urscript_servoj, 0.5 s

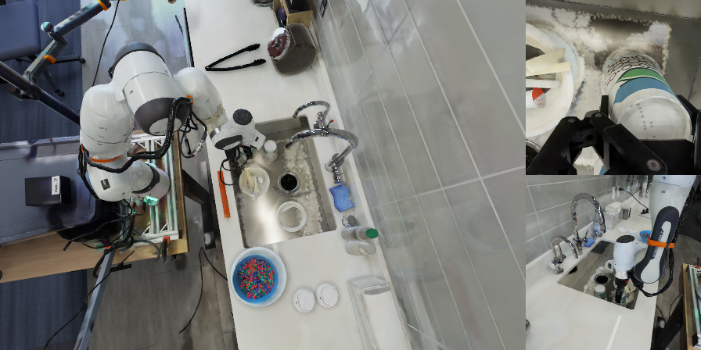R joints 15 32 1 -142 -2 174 8, 417 128 107, -3 0 -100, -15 99 1, 68. Camera 433 -297 1244, 4 24 -97, 99 -16 0
servoj([0.2639, 0.5626, 0.0177, -2.4825, -0.0311, 3.0352, 0.1433])
rq_move(58)

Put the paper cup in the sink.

servoj([0.2936, 0.6584, -0.0068, -2.4469, -0.0259, 3.1263, 0.1694])
rq_move(60)
